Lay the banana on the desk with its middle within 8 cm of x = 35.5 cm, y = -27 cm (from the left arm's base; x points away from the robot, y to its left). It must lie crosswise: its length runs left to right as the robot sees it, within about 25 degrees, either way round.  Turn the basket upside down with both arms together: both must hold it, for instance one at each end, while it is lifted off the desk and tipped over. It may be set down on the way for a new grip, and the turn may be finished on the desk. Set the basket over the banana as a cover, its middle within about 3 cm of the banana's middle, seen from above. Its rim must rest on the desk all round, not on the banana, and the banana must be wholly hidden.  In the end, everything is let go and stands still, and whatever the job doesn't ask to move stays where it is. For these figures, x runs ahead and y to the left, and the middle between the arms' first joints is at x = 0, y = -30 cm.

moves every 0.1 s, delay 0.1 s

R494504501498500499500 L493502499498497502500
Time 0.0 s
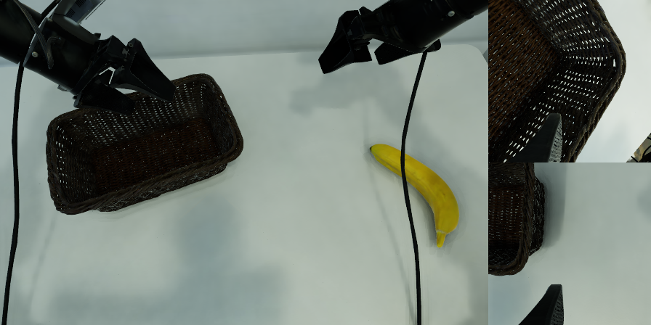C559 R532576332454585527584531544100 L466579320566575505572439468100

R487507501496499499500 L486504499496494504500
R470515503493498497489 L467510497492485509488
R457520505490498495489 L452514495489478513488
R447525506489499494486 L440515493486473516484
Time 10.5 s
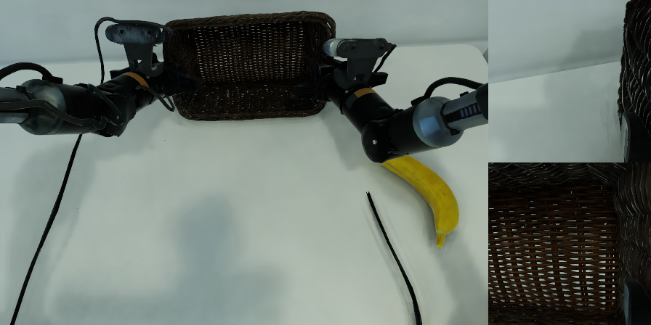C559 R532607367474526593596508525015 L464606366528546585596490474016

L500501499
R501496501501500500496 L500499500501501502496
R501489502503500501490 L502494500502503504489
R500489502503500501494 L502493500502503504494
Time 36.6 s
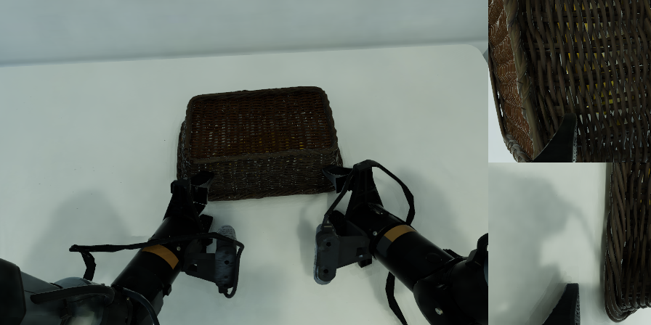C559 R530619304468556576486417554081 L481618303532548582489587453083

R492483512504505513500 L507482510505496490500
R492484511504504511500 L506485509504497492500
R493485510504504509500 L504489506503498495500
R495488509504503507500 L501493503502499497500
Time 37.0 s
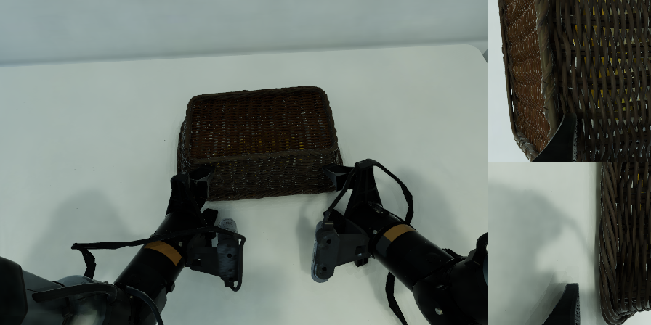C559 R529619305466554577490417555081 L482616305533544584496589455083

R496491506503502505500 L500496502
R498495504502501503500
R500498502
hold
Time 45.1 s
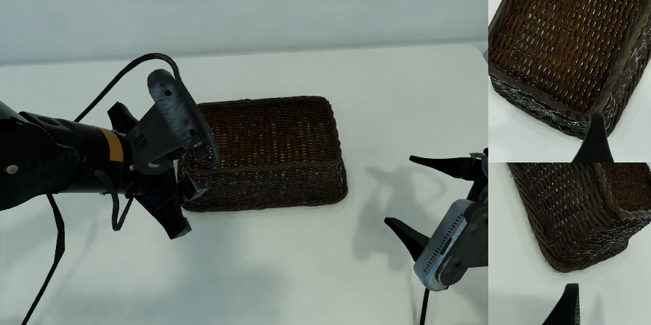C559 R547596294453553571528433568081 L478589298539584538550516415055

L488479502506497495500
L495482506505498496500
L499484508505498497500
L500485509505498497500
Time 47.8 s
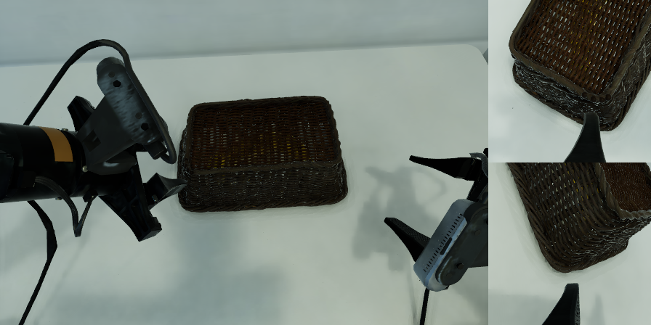C559 R547596294453553571528433568081 L473583298542580544554518418059

done
